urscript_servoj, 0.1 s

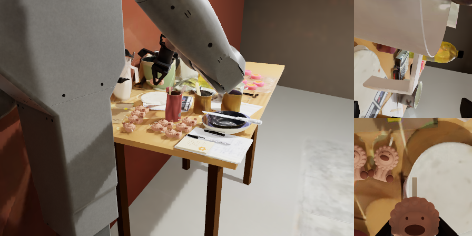R joints -40 -15 60 86 30 -28 85, 499 132 124, -15 30 -94, 89 47 1, 36. L joints -29 -10 9 -126 88 14 -26, 451 243 170, 94 -1 -35, 35 2 94, 89. Camera -379 -664 475, 72 57 -40, 62 -78 1
servoj([-0.6906, -0.2639, 1.0416, 1.4976, 0.5272, -0.4806, 1.4901]) # right
rq_move(154) # right
servoj([-0.4999, -0.1810, 0.1508, -2.1933, 1.5298, 0.2433, -0.4547]) # left
rq_move(2) # left

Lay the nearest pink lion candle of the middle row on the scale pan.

servoj([-0.7747, -0.2138, 1.0950, 1.3485, 0.4524, -0.4022, 1.4533]) # right
rq_move(170) # right
servoj([-0.4944, -0.1818, 0.1486, -2.1946, 1.5282, 0.2419, -0.4618]) # left
